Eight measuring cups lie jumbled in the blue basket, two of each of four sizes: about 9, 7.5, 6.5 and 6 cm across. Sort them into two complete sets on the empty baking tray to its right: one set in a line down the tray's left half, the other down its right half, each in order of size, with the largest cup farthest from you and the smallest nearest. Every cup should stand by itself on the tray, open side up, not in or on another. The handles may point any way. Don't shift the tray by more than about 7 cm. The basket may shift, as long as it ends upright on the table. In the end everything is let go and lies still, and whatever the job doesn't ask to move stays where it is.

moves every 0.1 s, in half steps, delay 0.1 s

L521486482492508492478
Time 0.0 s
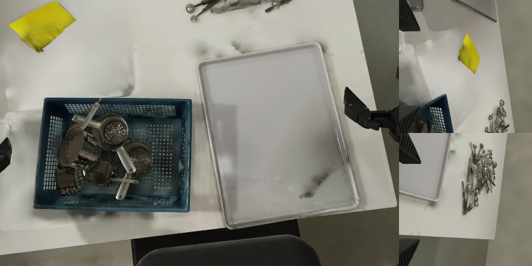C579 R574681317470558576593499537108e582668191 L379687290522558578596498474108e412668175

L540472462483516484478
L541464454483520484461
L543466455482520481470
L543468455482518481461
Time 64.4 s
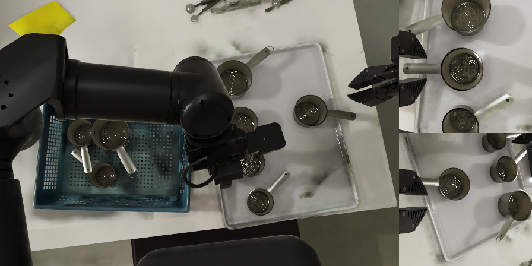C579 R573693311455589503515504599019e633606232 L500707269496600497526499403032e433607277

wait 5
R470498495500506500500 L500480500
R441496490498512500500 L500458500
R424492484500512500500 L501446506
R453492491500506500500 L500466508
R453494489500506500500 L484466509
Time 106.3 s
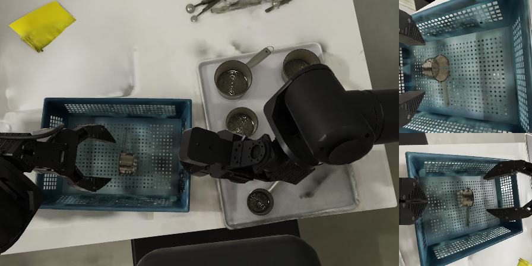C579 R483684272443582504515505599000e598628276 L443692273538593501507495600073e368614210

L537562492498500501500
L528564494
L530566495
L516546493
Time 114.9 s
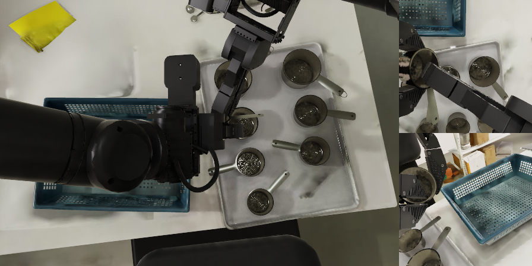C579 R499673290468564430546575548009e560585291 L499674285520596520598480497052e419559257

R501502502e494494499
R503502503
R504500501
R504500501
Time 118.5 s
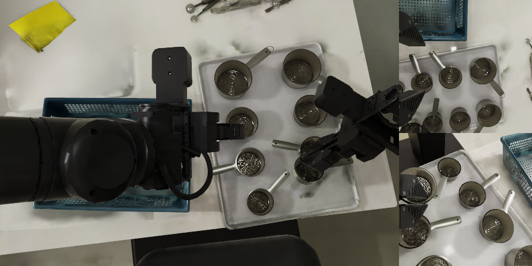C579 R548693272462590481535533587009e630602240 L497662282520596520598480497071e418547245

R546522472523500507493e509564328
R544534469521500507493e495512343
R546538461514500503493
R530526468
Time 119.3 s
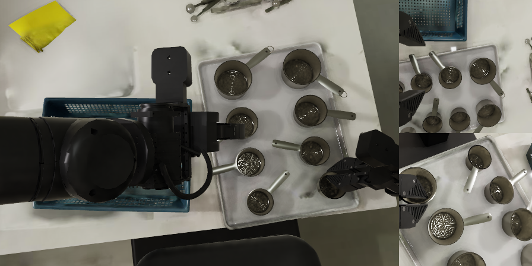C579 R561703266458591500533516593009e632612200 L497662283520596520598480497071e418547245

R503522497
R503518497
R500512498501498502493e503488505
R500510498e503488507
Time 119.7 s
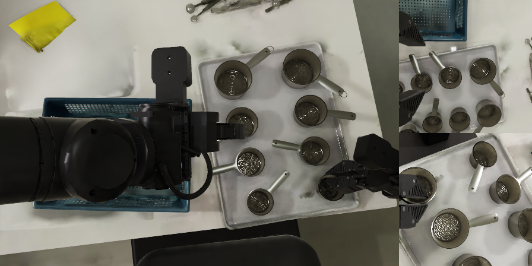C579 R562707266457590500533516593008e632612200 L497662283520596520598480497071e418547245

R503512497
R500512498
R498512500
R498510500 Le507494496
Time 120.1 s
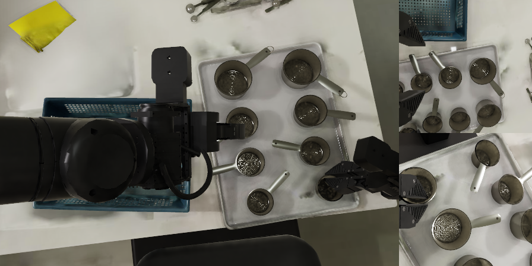C579 R562710265457590500533516593008e632611201 L497662283520596520598480497071e418547245

R498504500500500500515 Le507494496
R500500502500500500515
R500500502500500500513
R500500500500500500506
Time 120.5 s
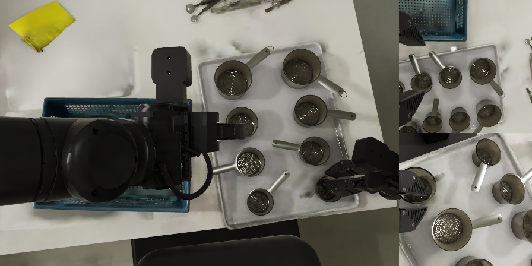C579 R562710265457590500533516593019e632611202 L497662283520596520598480497071e419546244

hold
hold
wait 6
R510474500
R523448499
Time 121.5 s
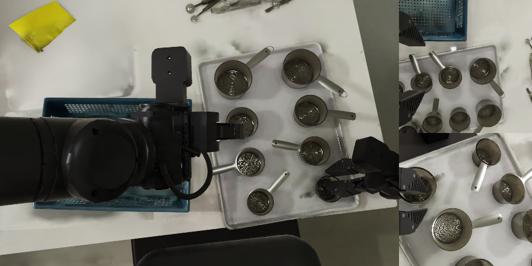C579 R562710265457590499533516593022e632611201 L497662283520596520598480497071e419546244

R532424505
R536412506
R552414508e483464447
R566424507e481458448
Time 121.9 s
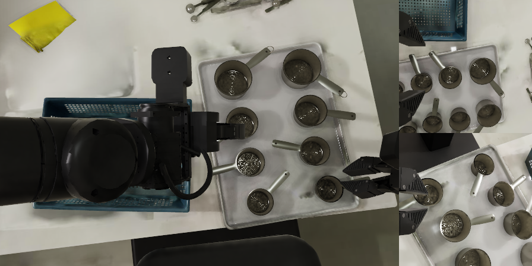C579 R568694265456590499532517593022e629607191 L497662283520596520598480497071e419546244

R581438504501502496540
R587444506502502499540
R589446506502502499540
R589446504500504498540
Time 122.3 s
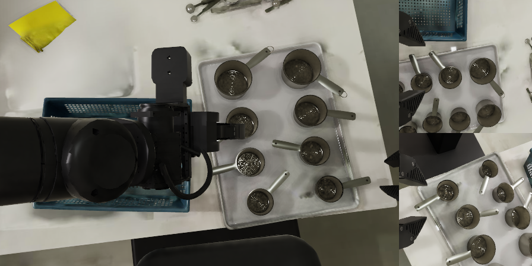C579 R584681265456590499532517593055e626601182 L497662283520596520598480497071e419546244

R552466504502502499540e493480488
R519490506502502499535e499484498
R500500500500500500522
R501500502500500500510
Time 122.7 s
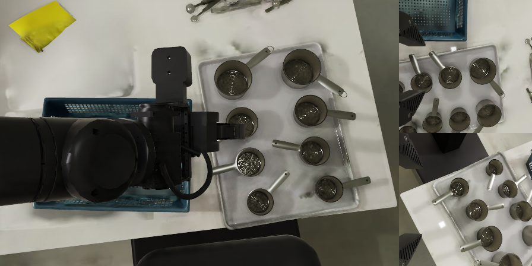C579 R592676265457590500533516593101e624598179 L497662283520596520598480497071e419546244

hold
hold
hold
hold
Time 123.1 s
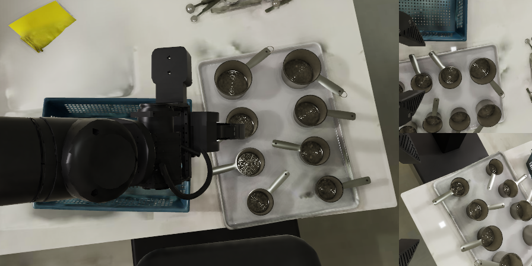C579 R593676265457590500533516593108e624598179 L497662283520596520598480497071e419546244

hold
hold
hold
hold
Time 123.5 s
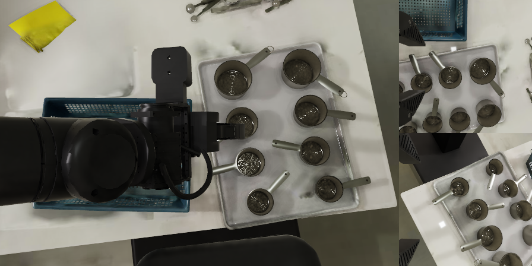C579 R593676265457590500533516593108e624598179 L497662283520596520598480497071e419546244

hold
hold
hold
hold
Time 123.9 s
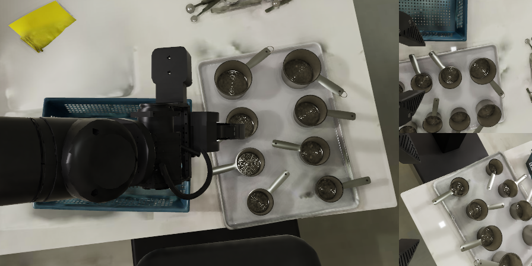C579 R593676265457590500533516593108e624598179 L497662283520596520598480497071e419546244

hold
hold
hold
hold
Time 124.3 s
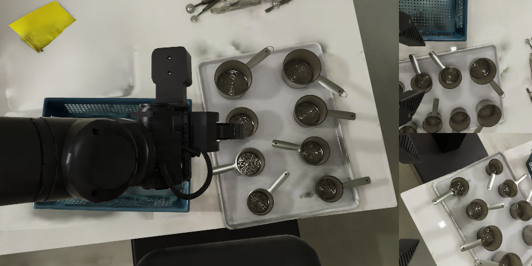C579 R593676265457590500533516593108e624598179 L497662283520596520598480497071e419546244

done
